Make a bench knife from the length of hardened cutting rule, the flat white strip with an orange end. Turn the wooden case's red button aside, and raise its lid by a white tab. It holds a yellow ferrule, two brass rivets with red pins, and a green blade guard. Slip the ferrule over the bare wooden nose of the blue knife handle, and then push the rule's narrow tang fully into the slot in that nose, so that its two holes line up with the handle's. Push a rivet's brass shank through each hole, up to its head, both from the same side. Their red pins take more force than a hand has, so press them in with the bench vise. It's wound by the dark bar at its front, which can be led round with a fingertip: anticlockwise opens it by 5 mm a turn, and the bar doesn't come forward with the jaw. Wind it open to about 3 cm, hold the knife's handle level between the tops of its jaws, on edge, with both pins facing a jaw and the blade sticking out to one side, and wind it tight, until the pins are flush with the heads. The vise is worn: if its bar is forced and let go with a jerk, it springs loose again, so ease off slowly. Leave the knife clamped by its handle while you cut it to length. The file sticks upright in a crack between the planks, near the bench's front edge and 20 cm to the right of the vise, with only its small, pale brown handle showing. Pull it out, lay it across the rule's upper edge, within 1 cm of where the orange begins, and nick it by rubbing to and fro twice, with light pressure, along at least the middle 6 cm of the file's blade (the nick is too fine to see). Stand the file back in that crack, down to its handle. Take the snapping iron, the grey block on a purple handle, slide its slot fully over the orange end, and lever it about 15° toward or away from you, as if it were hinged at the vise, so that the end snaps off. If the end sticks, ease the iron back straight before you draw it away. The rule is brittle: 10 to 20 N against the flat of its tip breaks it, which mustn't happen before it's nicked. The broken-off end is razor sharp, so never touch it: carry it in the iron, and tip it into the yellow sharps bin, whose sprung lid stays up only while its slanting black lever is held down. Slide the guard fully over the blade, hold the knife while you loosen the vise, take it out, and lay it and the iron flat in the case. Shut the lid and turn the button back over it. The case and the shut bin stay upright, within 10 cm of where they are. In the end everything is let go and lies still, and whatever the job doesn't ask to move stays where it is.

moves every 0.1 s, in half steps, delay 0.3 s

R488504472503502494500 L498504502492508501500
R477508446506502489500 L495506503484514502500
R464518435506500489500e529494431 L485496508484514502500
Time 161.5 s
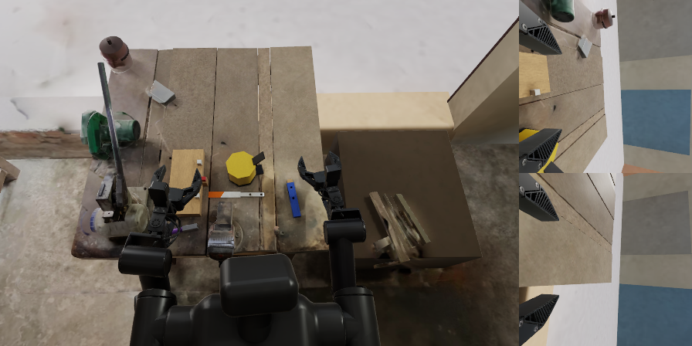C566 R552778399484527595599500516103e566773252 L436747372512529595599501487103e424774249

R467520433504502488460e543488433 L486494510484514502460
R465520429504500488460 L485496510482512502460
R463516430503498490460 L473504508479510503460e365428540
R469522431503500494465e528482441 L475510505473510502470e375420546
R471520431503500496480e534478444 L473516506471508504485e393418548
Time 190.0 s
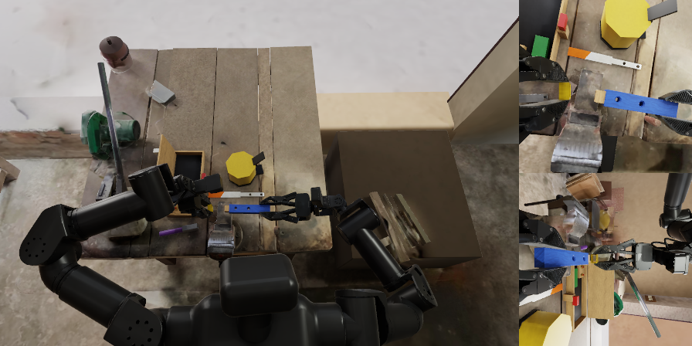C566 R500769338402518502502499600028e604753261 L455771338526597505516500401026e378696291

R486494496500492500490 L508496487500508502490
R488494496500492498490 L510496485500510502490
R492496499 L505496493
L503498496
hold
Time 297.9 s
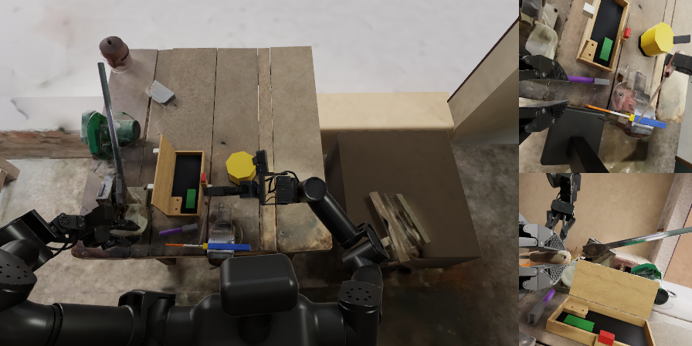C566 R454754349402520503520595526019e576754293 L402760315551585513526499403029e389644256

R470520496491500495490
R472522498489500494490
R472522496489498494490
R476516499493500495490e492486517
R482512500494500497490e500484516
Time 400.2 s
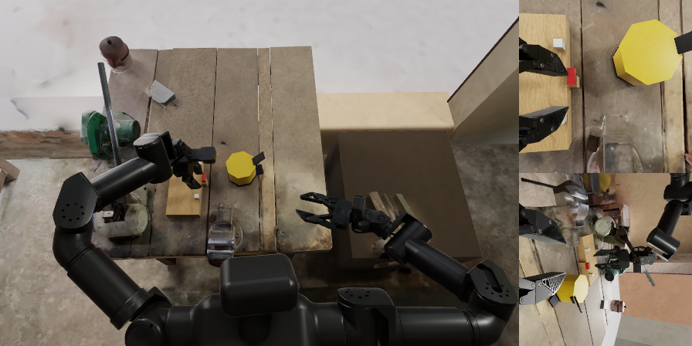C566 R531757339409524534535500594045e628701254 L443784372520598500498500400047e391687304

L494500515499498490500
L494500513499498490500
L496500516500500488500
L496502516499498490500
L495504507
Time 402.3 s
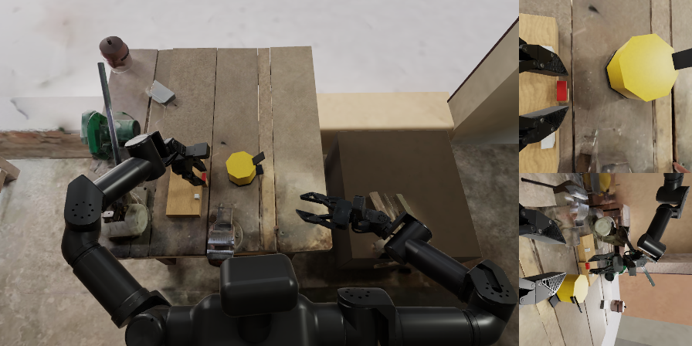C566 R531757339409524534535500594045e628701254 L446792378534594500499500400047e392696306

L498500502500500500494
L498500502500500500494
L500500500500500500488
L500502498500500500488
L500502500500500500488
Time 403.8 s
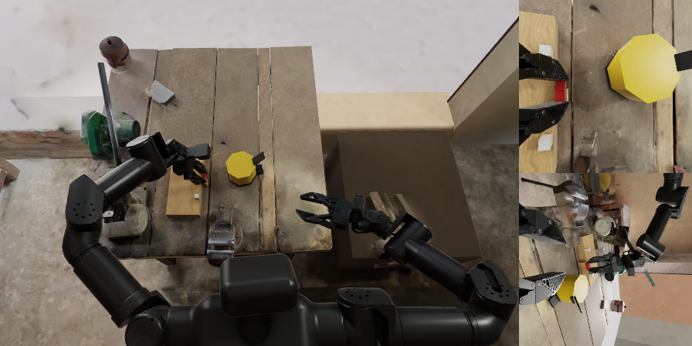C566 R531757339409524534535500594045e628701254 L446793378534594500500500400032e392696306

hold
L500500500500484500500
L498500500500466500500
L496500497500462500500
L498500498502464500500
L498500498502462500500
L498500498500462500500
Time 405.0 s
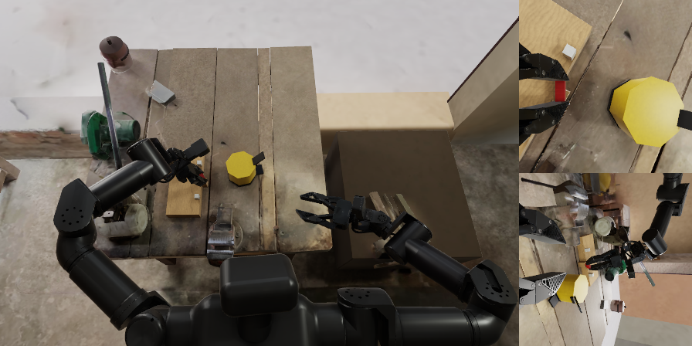C566 R531757339409524534535500594045e628701254 L445793378530594517549500413032e389695303

L499500496500464500500
L499500496500464498500
L499500496500462498500
L499500496500462500500
L499502496500464500500
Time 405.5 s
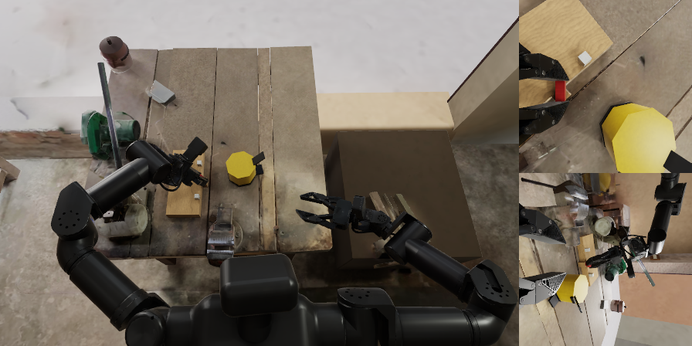C566 R531757339409524534535500594045e628701254 L444793377522594526576501435032e388698302

L499502496500464500500
L499502496500462500500
L501502496500462500500
L501502496500462498500
L501502496500464498500
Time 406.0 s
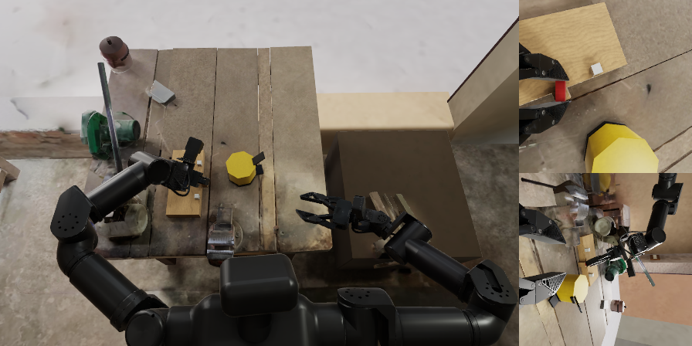C566 R531757339409524534535500594045e628701254 L444793376511594532594501466032e386701301

L501502496500464500500
L501502496500478500500
hold
hold
hold
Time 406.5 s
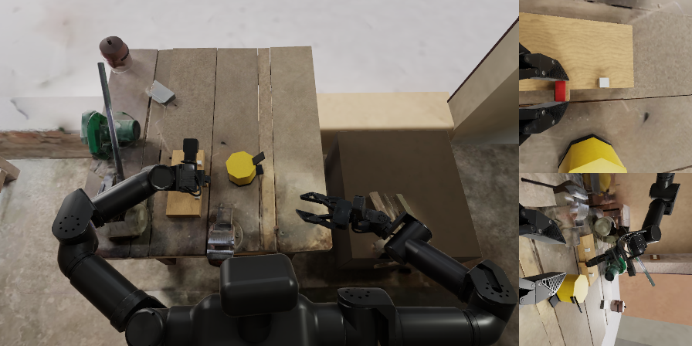C566 R531757339409524534535500594045e628701254 L444793376500594534600500498032e386704300

hold
L500500498500500500515
L500500498500500500515
L500500498498500500512
L500500498498500500505
hold
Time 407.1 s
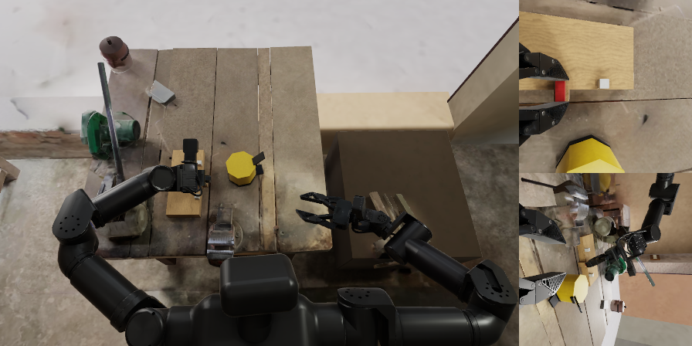C566 R531757339409524534535500594045e628701254 L444793376500594534600500500037e386704300

hold
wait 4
L500460482502502500500
L501420466504504501500
L500402456514512498500
L499404447521518497500
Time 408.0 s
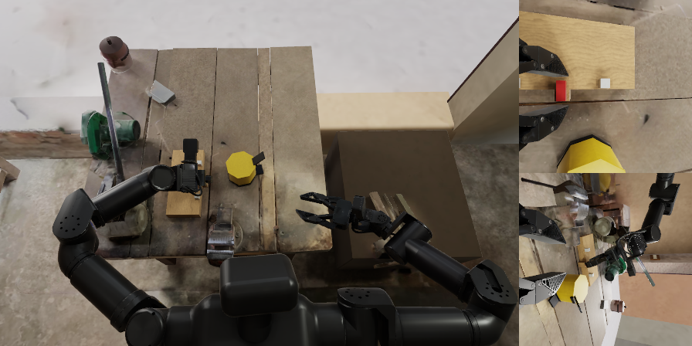C566 R531757339409524534535500594045e628701254 L444792374500594534600500500045e385703299

L496410439523520497500
L496410439525520497500
L497446463514510498500
L497480490
hold
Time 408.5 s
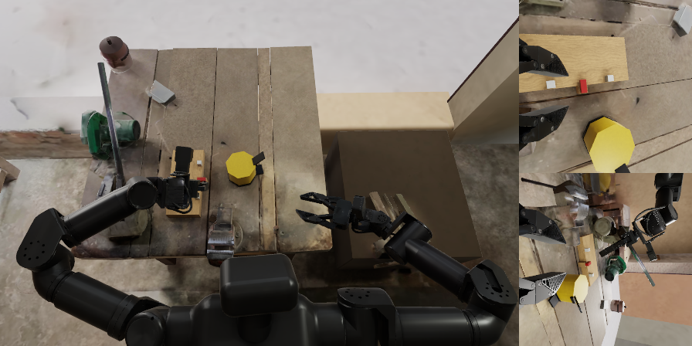C566 R531757339409524534535500594045e628701254 L444770361507589545599500486045e374698286

hold
hold
hold
hold
hold
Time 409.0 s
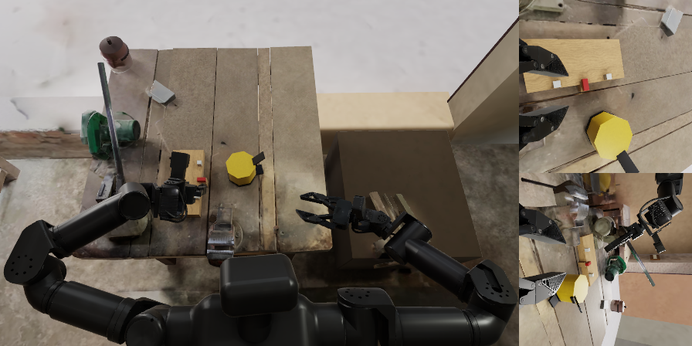C566 R531757339409524534535500594045e628701254 L444766358509587549599500483045e371697279

hold
hold
hold
hold
hold
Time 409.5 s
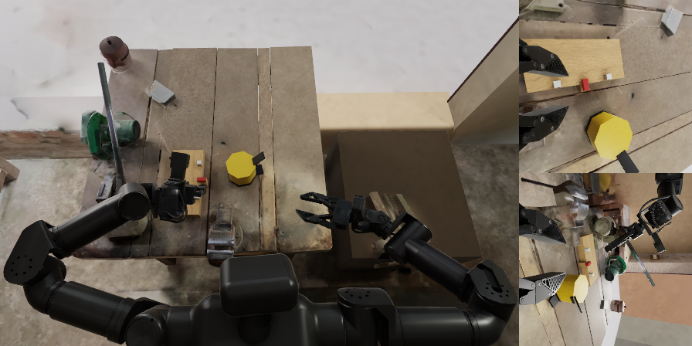C566 R531757339409524534535500594045e628701254 L444766358509587549599500483045e371697279

hold
hold
hold
hold
hold
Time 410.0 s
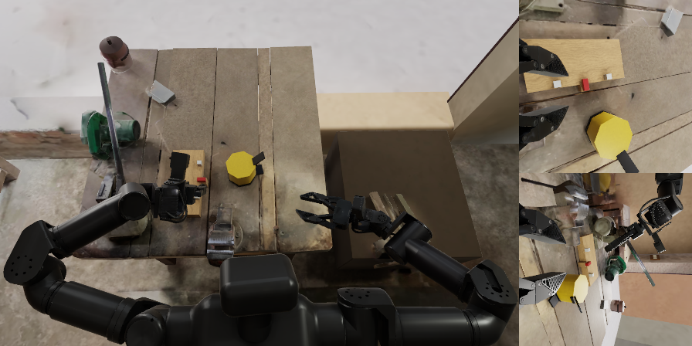C566 R531757339409524534535500594045e628701254 L444766358509587549599500483045e371697279

done
